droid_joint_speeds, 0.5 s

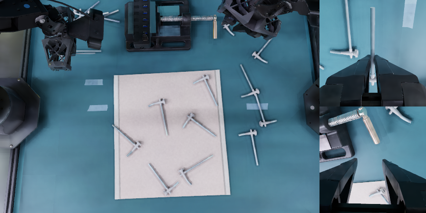R joints -33 -6 36 0 36 77, 207 -161 117, 22 34 -91, -31 -86 -40, 30. L joints 36 -12 44 -1 56 37, 150 260 88, 2 -2 -100, -100 1 -2, 2. Camera -159 4 784, 22 3 -97, 0 -100 -3

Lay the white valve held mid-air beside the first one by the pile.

[-0.35, 0.49, -0.55, 0.00, 0.71, 0.71, 0.57, 0.00, 0.29, 0.15, 0.00, -0.42, 0.00, 1.00]
